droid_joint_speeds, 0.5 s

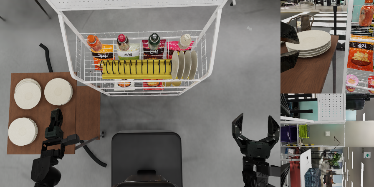R joints 85 -25 -43 -152 -48 -15 -10, 319 -410 365, 100 -10 -1, -10 -100 0, 94. L joints 63 44 17 -122 -39 19 -2, 327 472 56, 84 14 -53, -52 -10 -85, 14. Camera 313 -10 1097, 10 3 -99, -1 -100 -4

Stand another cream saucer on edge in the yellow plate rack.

[0.00, 0.00, 0.00, 0.00, 0.00, 0.00, 0.00, 0.00, -0.30, 0.10, -0.18, 0.17, 0.03, 0.06, -0.11, 0.84]
